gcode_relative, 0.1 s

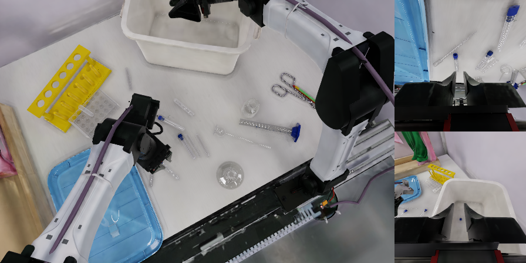R 541 -170 215, 48 85 -19, 87 -50 -2, 27. L 245 30 56, -2 -7 -100, 33 -94 5, 23. Camera 141 -27 741, 19 -9 -98, -47 -88 -1

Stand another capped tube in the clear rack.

T1 G91 G1 X0.0 Y0.0 Z0.0 A0.0 B0.0 C0.0 S28.3
T2 G91 G1 X-1.2 Y-0.5 Z-2.4 A0.0 B0.4 C0.3 S22.6
